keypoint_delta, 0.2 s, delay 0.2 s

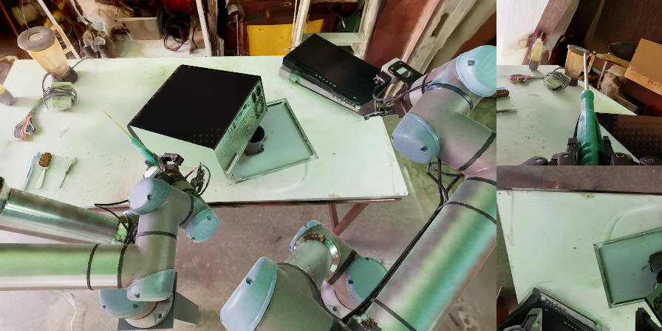R 349 583 492, -5 88 46, -100 -2 -6, 87. L -268 728 438, -56 35 75, 69 -31 66, 25. Camera 995, 1 86 50, 100 -1 0

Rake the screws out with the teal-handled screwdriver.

L606609448495531480527509515
